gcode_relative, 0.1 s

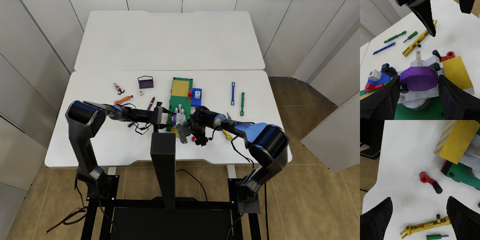R 219 -95 113, 14 -1 -99, 93 35 13, 71. L 291 20 118, 17 -89 -43, -86 8 -50, 48. Camera -198 -17 968, 50 0 -87, 3 -100 2

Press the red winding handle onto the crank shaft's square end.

T1 G91 G1 X-4.4 Y-1.6 Z-4.5 A-3.4 B-1.6 C4.6 S53.4
T2 G91 G1 X0.0 Y0.0 Z0.0 A0.0 B0.0 C0.0 S37.2
